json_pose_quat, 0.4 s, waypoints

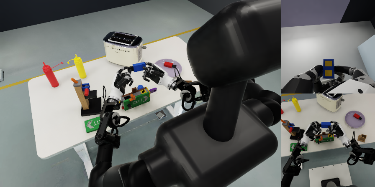R 446 -33 282, 29 72 63, 96 -19 -23, 19, tips -21 120 184, -22 162 203, -34 117 152, -55 123 145, -76 129 139. L 458 27 280, 3 -68 73, 96 -18 -20, 9, tips 21 139 171, 23 186 182, 30 145 130, 52 150 125, 74 154 119. Camera -105 274 811, 58 -31 -75, -47 -88 0
{"right": {"position": [0.446, -0.033, 0.282], "rotation": [0.610, -0.390, -0.186, -0.664], "gripper": 0.019, "thumb": [-0.021, 0.120, 0.184], "index": [-0.022, 0.162, 0.203], "middle": [-0.034, 0.117, 0.152], "ring": [-0.055, 0.123, 0.145], "little": [-0.076, 0.129, 0.139]}, "left": {"position": [0.458, 0.027, 0.280], "rotation": [0.566, 0.211, 0.300, -0.738], "gripper": 0.009, "thumb": [0.021, 0.139, 0.171], "index": [0.023, 0.186, 0.182], "middle": [0.030, 0.145, 0.130], "ring": [0.052, 0.150, 0.125], "little": [0.074, 0.154, 0.119]}}

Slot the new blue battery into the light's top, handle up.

{"right": {"rotation": [0.611, -0.390, -0.185, -0.664], "gripper": 0.040, "thumb": [-0.021, 0.116, 0.185], "index": [-0.022, 0.167, 0.203]}, "left": {"gripper": 0.000}}
